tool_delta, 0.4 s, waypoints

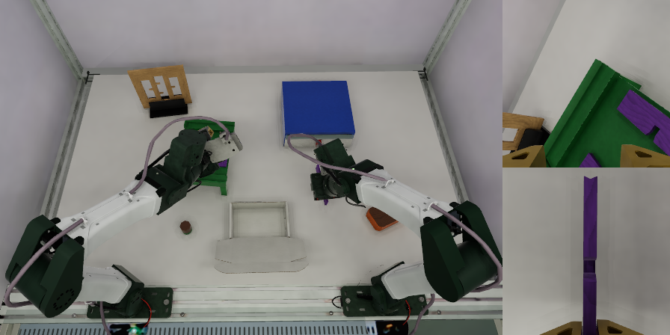R 183 895 451, -9 91 40, 99 4 13, 5. L -102 780 521, 29 49 82, 47 68 -57, 33. Camera 954, -1 87 50, 100 1 0

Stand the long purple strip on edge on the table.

R501512515494502503495 L479492497492472463499
